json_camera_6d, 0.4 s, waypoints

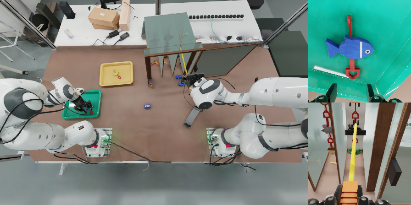R 258 -208 910, -8 -65 76, 99 -13 -1, 22. L -580 76 1034, 20 66 72, 91 -40 12, 46. Camera 1051, -2 -32 -95
{"right": {"position": [0.258, -0.208, 0.910], "rotation": [-0.101, -0.749, -0.655, 0.992, -0.129, -0.006], "gripper": 0.022}, "left": {"position": [-0.580, 0.076, 1.034], "rotation": [-0.364, -0.636, 0.680, 0.911, -0.397, 0.116], "gripper": 0.046}}

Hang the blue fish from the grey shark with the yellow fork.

{"right": {"position": [0.257, -0.210, 0.912], "rotation": [-0.104, -0.748, -0.655, 0.992, -0.129, -0.011], "gripper": 0.000}, "left": {"position": [-0.580, 0.088, 1.068], "rotation": [-0.365, -0.638, 0.678, 0.910, -0.397, 0.116], "gripper": 0.047}}
